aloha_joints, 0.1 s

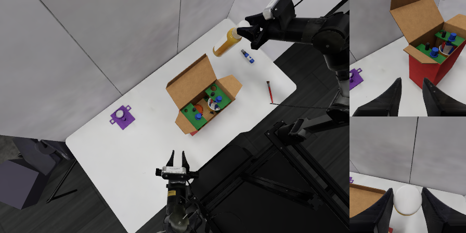R joints 15 95 -125 -2 68 -2, 441 -210 477, 82 20 -54, 25 -97 2, 38. L joints 2 52 -42 -56 48 72, 261 193 299, 65 -58 -50, -67 -74 -1, 29. Camera 280 197 948, 15 -13 -98, -62 -78 1
[0.042, 0.915, -0.733, -0.975, 0.843, 1.259, 0.29, 0.268, 1.666, -2.184, -0.035, 1.183, -0.031, 0.38]

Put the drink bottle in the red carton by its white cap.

[0.042, 0.915, -0.733, -0.975, 0.843, 1.259, 0.28, 0.365, 1.580, -2.196, -0.100, 1.161, 0.030, 0.00]
